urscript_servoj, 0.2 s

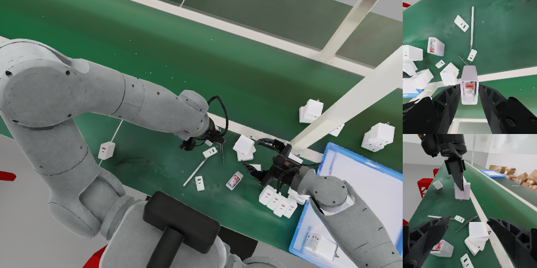R joints -143 14 114 -123 63 -10 28, 328 -83 182, 18 88 -45, 98 -17 7, 77. L joints 114 74 -117 -131 -3 -14 -20, 324 65 187, 23 -17 -96, 18 97 -13, 28. Camera 79 -28 1014, 26 14 -95, 46 -89 0
servoj([-2.4879, 0.2494, 1.9976, -2.1462, 1.0986, -0.1806, 0.4880]) # right
rq_move(5) # right
servoj([1.9954, 1.2907, -2.0343, -2.2890, -0.0583, -0.2413, -0.3486]) # left
rq_move(163) # left

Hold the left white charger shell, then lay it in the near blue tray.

servoj([-2.7723, 0.4515, 2.0860, -2.1129, 1.1588, -0.4944, 0.2951]) # right
rq_move(2) # right
servoj([1.9933, 1.2882, -2.0394, -2.2917, -0.0700, -0.2339, -0.3539]) # left
rq_move(255) # left
